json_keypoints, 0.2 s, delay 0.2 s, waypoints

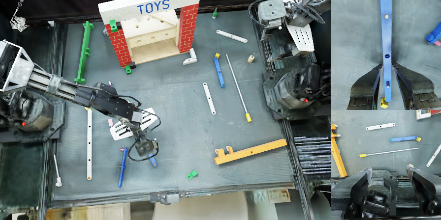R 43 -286 279, 0 31 -95, 100 1 0, 60. L -83 107 16, 0 0 -100, -40 92 0, 14. Camera -290 14 818, 32 -2 -95, -8 -100 -1
{"right": {"points": [43.3, -323.7, 392.6, 3.2, -286.5, 278.5, 83.4, -285.6, 278.8]}, "left": {"points": [-82.4, 107.7, 136.2, -89.4, 122.8, 16.2, -75.9, 91.8, 16.2]}}

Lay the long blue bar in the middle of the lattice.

{"right": {"points": [50.2, -310.1, 363.9, 13.7, -270.5, 250.3, 87.5, -284.6, 246.6]}, "left": {"points": [-78.3, 106.9, 165.8, -82.6, 116.2, 45.8, -74.7, 97.8, 45.7]}}
